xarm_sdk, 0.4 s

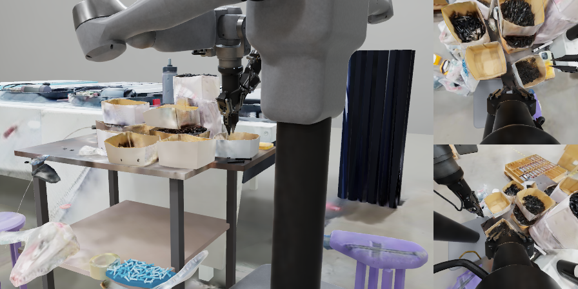R 320 -170 155, 19 47 -86, 94 -34 2, 18. L 239 -40 99, 11 -19 -98, 0 -98 19, 17. Camera -430 880 285, 60 -77 -20, -79 -62 0
right.set_servo_cartesian([319.8, -169.6, 154.7, 178.8, -30.7, 70.8])
right.set_gripper_position(175)
left.set_servo_cartesian([239.3, -40.4, 98.6, 169.2, -6.1, 0.9])
left.set_gripper_position(168)

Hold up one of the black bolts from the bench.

right.set_servo_cartesian([323.6, -161.5, 156.0, 179.6, -29.2, 73.8])
right.set_gripper_position(164)
left.set_servo_cartesian([226.4, -62.6, 90.2, 171.1, -4.2, 2.7])
left.set_gripper_position(161)
